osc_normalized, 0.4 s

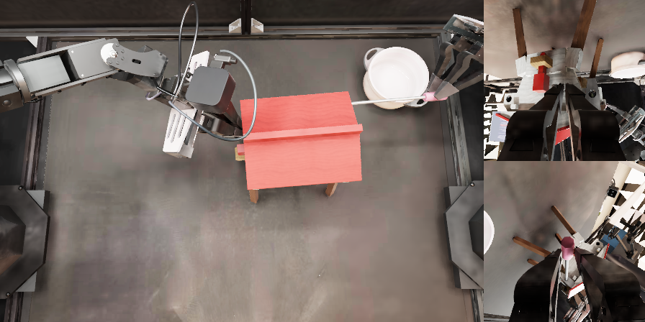R 227 -309 170, -65 46 -61, -70 -5 71, 12. L 169 10 162, -21 -74 -64, 96 -27 0, 0. Camera 4 -1 705, 20 1 -98, -1 -100 -1

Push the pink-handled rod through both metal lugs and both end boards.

[-0.007, 0.069, 0.003, 0.000, 0.000, 0.000, 1.00, 0.000, 0.000, 0.000, 0.000, 0.000, 0.000, 1.00]
